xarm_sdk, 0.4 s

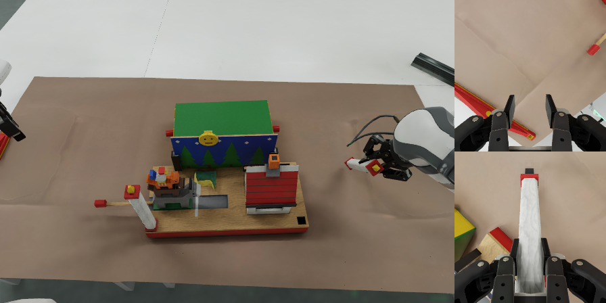R 431 -371 166, 27 28 -92, -67 -63 -39, 27. L 434 532 263, 0 0 -100, -72 -70 0, 44. Camera -2 -10 827, 57 2 -82, 4 -100 0
right.set_servo_cartesian([430.8, -371.0, 166.2, -156.9, 1.2, -46.7])
right.set_gripper_position(263)
left.set_servo_cartesian([434.1, 531.7, 262.7, 179.8, 0.0, -45.8])
left.set_gripper_position(428)

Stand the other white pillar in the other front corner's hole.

right.set_servo_cartesian([400.3, -331.3, 199.4, -161.9, 9.9, -57.6])
right.set_gripper_position(3)
left.set_gripper_position(422)
